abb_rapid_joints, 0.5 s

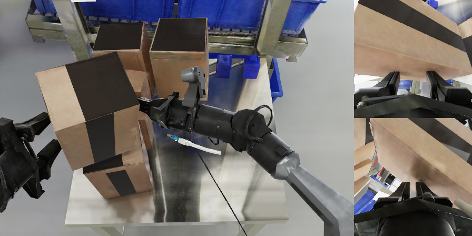R joints 39 93 -81 91 32 -39, 307 95 345, 32 94 -7, -52 24 82, 9. L joints 6 47 -74 -26 60 -76, 224 241 378, 87 -30 -39, -42 -4 -91, 46. Camera -33 -7 881, 50 4 -87, 1 -100 -3
T_ROB_R: MoveAbsJ [38.5,92.8,-81.3,91.0,32.0,-38.8], vmax, fine, tool0;
T_ROB_R: g_MoveTo 9.0;
T_ROB_L: MoveAbsJ [5.5,47.4,-73.6,-26.2,59.8,-76.0], vmax, fine, tool0;
T_ROB_L: g_MoveTo 45.5;

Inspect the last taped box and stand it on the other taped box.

T_ROB_R: MoveAbsJ [38.3,92.7,-81.5,90.3,31.5,-38.7], vmax, fine, tool0;
T_ROB_R: g_MoveTo 10.0;
T_ROB_L: MoveAbsJ [5.9,49.3,-72.6,-25.1,59.3,-74.8], vmax, fine, tool0;
T_ROB_L: g_MoveTo 44.8;
